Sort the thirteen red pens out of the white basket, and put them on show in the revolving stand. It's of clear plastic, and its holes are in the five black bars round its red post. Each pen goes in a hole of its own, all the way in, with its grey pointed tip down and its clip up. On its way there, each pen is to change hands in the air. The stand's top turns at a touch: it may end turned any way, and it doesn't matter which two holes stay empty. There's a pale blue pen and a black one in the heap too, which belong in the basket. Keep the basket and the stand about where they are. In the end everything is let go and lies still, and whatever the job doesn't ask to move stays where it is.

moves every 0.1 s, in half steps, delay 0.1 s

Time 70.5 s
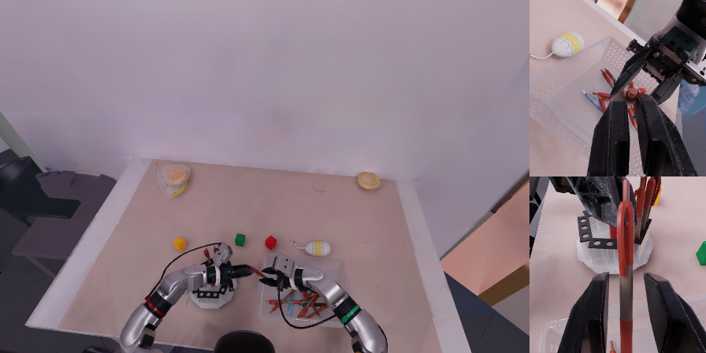C546 R500713347412541522525502597026e565691297 L496705349595521522530451418007e425697303

R526488493
R551476487
R549484485505490490506 L477492511501498510494
R527498486509480479506 L453486523503498520494
R522514493512476469500 L435482526503496526494e494460502
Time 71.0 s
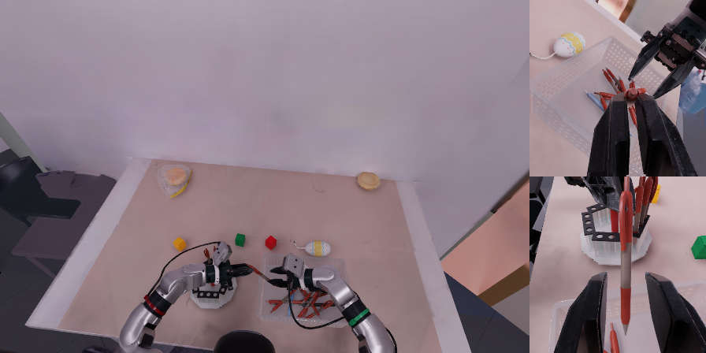C546 R506710345412543519522501598030e567689295 L494704350595523522531452418007e424695303

R524522497512476463500 L431484524502496530494e496460500
R524528495512476463500 L429478518502494530494
R524528497514476463500 L427472518504494528494
R524530497514476463500 L427478514502494528495
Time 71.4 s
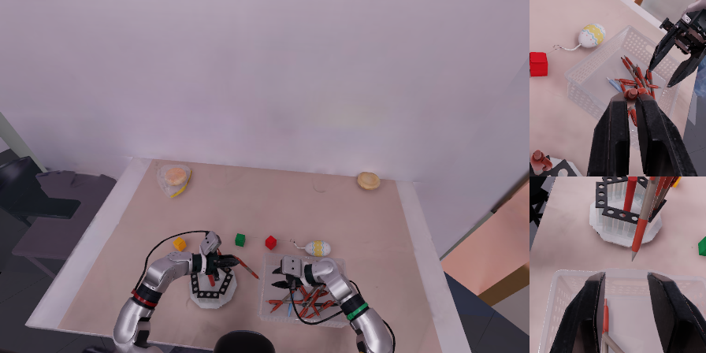C546 R509712344419558510505490599031e566686297 L483698353590537524539461417007e424687303

R522530497514474463500 L429484514502494530494
R524532497512476463500 L429488514502494530494
R524532497514476463500 L431492514502494530494
R524532497514476463500 L431496516504492530494
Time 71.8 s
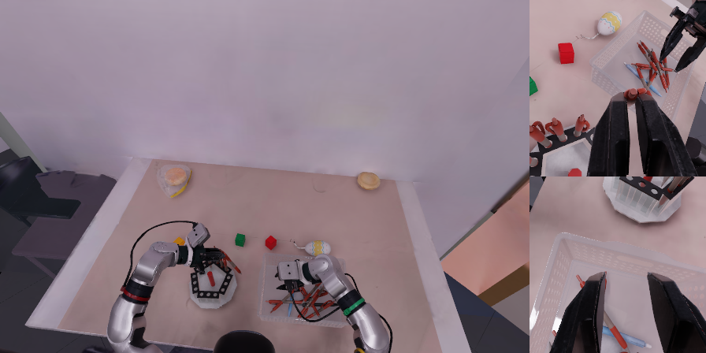C546 R512716343431572503486483597031e564684299 L473693355583549526545470416007e424679303

R522534497514476463500 L431500518504492530494
R522534499514476463500 L435508522504492530494
R522534499514474463500 L437514526506494532495
R522534499514474465500 L444526529506494532494
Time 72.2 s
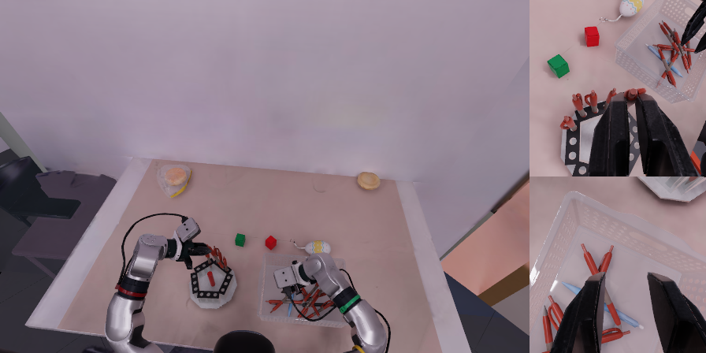C546 R515721342447585500467480592031e562683301 L462691358573561531551481416007e425675303

R522532499514476465500 L450532533506496530494
R518522499509484475500 L467526524503496520494
R514518499507486480500 L473524522505496518494
R512516499507488482500 L479526521503498516494
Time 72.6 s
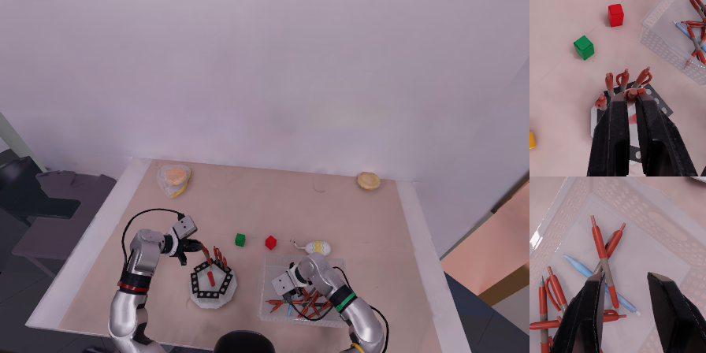C546 R518725342461592499452480586031e561683302 L456695362564569534554491416007e427674304

R510516501507488482500e494482502 L481528523503498516494
R510514499507490486500e494480502 L481528519503496514494
R510514499503494488500 L483522515503498510494
R508514496500496492500 L487518511500498508494
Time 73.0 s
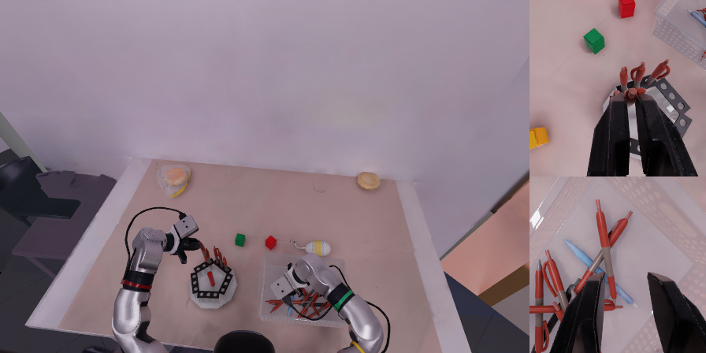C546 R519727342470595501445481581031e560681303 L454698366559572535554497416007e428675306

R506512500503494490500 L488510507500498506494
R510514501507490486500 L490508503
R512516501509488481500 L494508502
R512516501509486481500 L492508500
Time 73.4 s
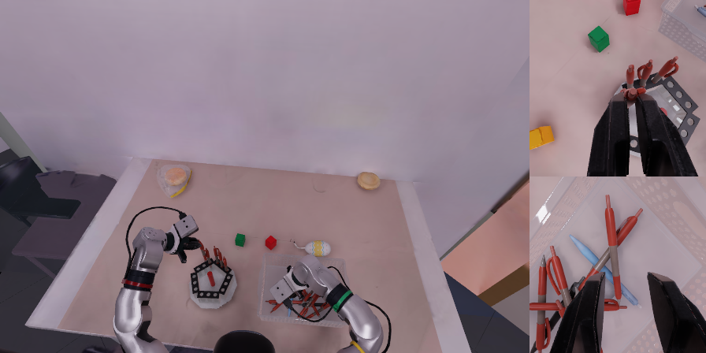C546 R520729341474597501440483578031e560680303 L453699367558573536554499416006e428675306

R508510502505492486500 L494508500
R506506504504496492500e494488502 L496506500
R504502504 L496502500
R504504502
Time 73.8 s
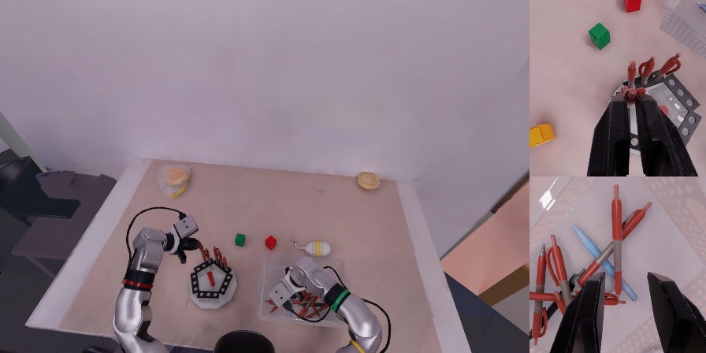C546 R521730341481598503435485574031e559680303 L453700367557574536555499416007e428675306

R504504500
R504502500
hold
hold
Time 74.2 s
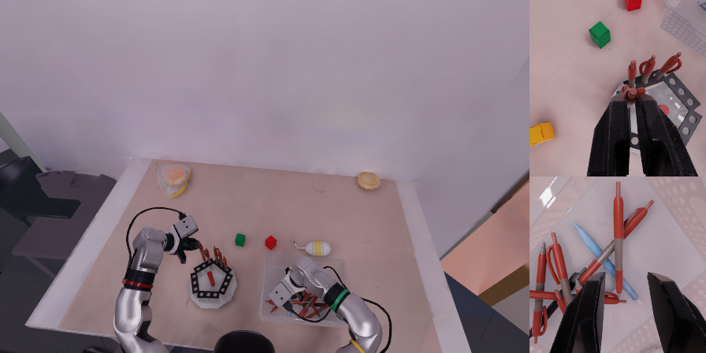C546 R521731341482598503435485574031e559679303 L453700367557574536555499416007e428675306

hold
hold
hold
R505528512492500492486 L498502498
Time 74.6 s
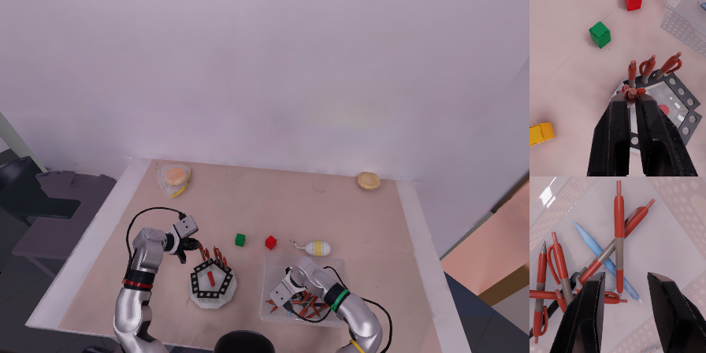C546 R522731341482598503435486574031e558679304 L453700367557574536555499416006e428675306

R509554522485500485486 L496504496
R516566529483500481492 L496504494
R523548523489502485500 L502502496
R519540511495502490500 L504502498
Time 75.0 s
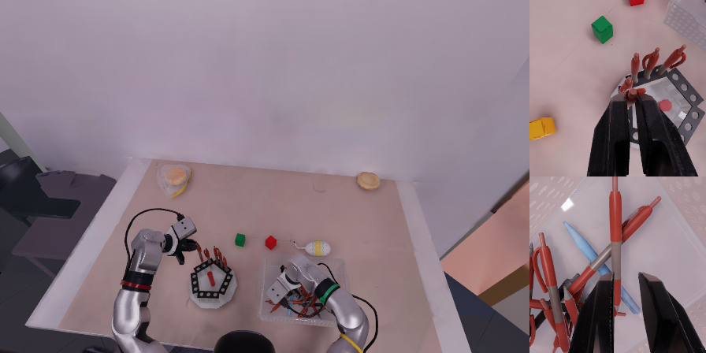C546 R521738344487599495433495574018e553683308 L451701366555575537556499417006e427676306

R512540501 L506502498
R504532498 L506500498
R504526500 L508502500
R504524500 L508506500
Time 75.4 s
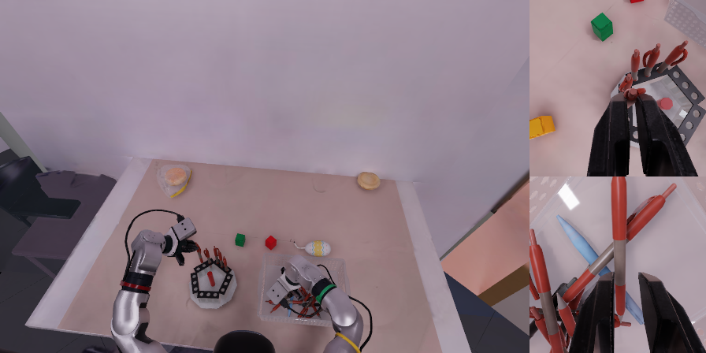C546 R522744345489599494434498575018e551686309 L451702366555575537556499417006e427676305

R504528500e492504504 L506510500
R504526500e492502504 L508508500
R504520498 L506502500
R500510498 L506504500
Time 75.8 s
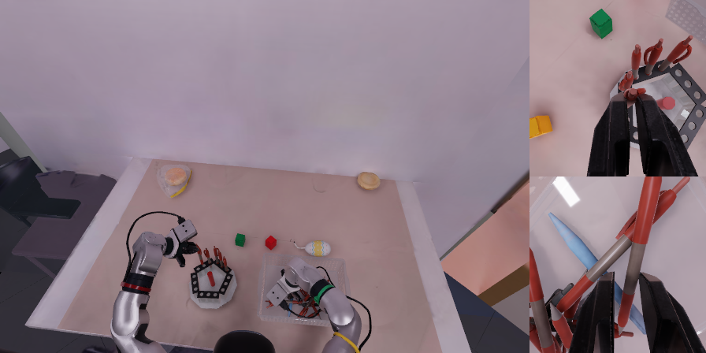C546 R522748345491599494433498575018e550687310 L451705366555575536556499417006e426677305

R500504498 L504508500
L506506500
L504504500
L504504500
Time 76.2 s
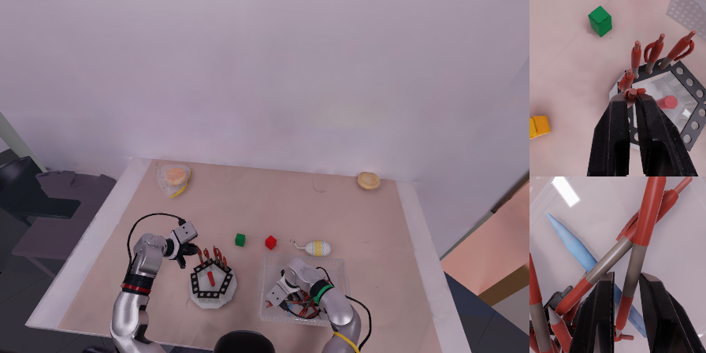C546 R522748345491599494433498575018e550687310 L451707366555575536556499417006e426678305

hold
L504498500
L504494500
L504494500
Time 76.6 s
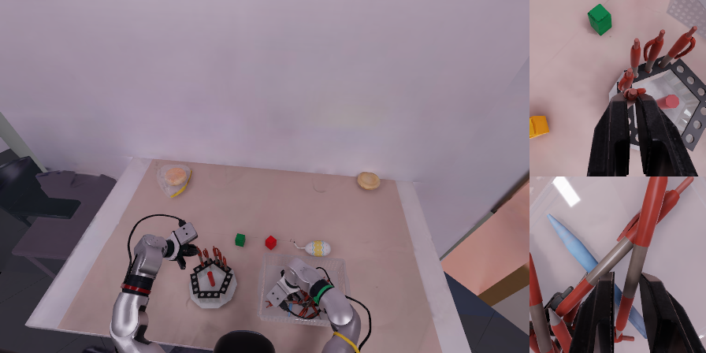C546 R522748345491599494433499575018e550687310 L451708366555575536556499417006e425679305

L504494500
L504494500
L504496500
hold
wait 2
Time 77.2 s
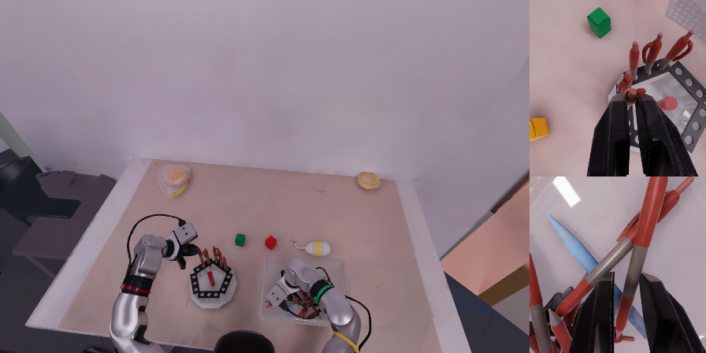C546 R522748345491599494433499575018e550687310 L451707366556574537555499417006e425679304

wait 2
R500500500500500500483 L502522502498500502495
R500500500500500500482 L502544504496500502494
R500500500500500500494 L504546502
R500500500500500500494 L506536502
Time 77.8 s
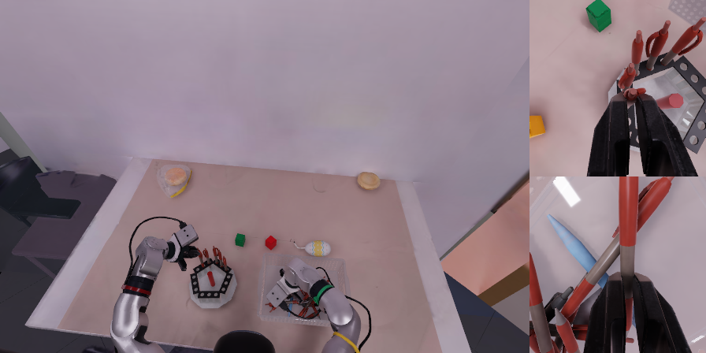C546 R522748345491599494433499575007e550687310 L451712366555575536556498417006e425680304

R500500500500500500494 L504518502502500500514
L504506502502500500512
L504498502502502500508
hold
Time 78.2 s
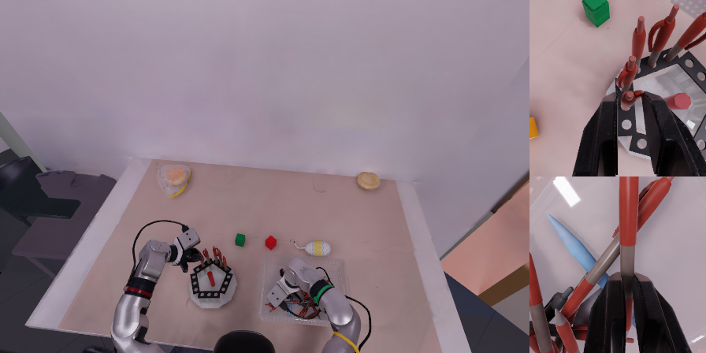C546 R522748345491599494433499575007e550687310 L451716366555575536556498417017e425682304

hold
hold
R500488500
R502476502
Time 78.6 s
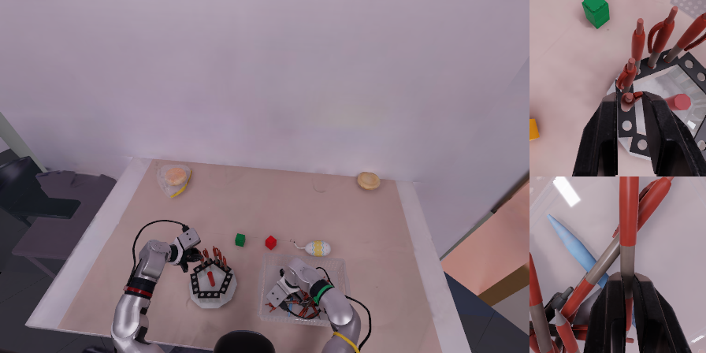C546 R522748345491599494433499575007e550686310 L452715366556575536555499417017e425682304

R502448502 L483468489
R502426504 L467436476
R494436504499512512494 L486442473499498490500
R486456505497522524494 L519472475497500478500
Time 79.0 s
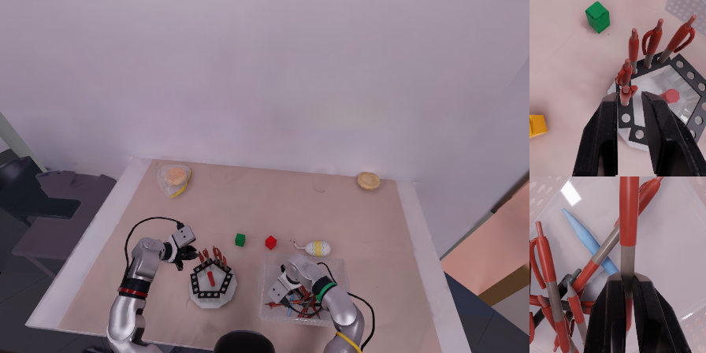C546 R523740345491599494434498575007e551683309 L448708364556574537555499417017e424680303

R478466505498528530494 L547486477498502468519
R476468507498530532494 L551482481502502464519
R470468508498530532494 L551482481502500464511
R468466508498532532494e512488491 L553482483502500464500
